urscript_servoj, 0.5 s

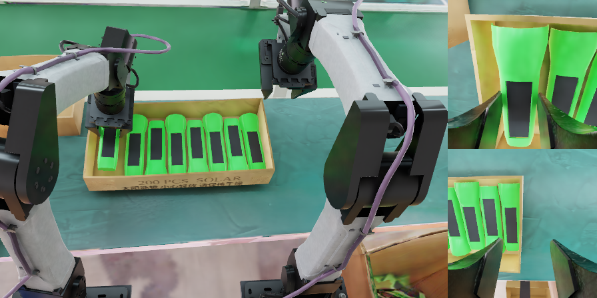R joints 2 98 90 -56 0 0, 386 -196 187, 45 2 -89, 3 -100 0, 57. L joints -12 102 72 -41 -14 -10, 360 173 78, 35 18 -92, 4 -98 -17, 40. Camera -124 3 718, 56 -11 -82, -6 -99 9
servoj([0.0265, 1.7117, 1.5779, -0.9688, -0.0055, 0.0001]) # right
rq_move(87) # right
servoj([-0.2027, 1.7826, 1.2542, -0.7182, -0.2445, -0.1707]) # left
rq_move(138) # left

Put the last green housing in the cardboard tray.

rq_move(84) # right
servoj([-0.1967, 1.8100, 1.2047, -0.6854, -0.2385, -0.1641]) # left
rq_move(174) # left
